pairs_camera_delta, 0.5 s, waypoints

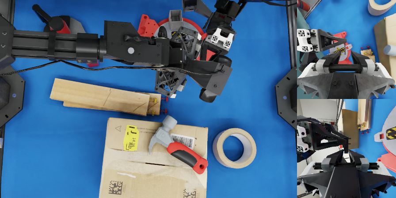R 141 -73 663, -39 91 13, 8 -11 99, 16. L 91 -77 655, 36 1 93, -38 91 14, 36. Camera 784, 1 -23 -97

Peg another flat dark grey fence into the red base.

R: position x=+0 y=+0 z=+0 rotation rx=+0.0 ry=-0.1 rz=+0.0 grip=+14 | L: position x=+1 y=-3 z=-1 rotation rx=+0.0 ry=+0.1 rz=-0.2 grip=-36
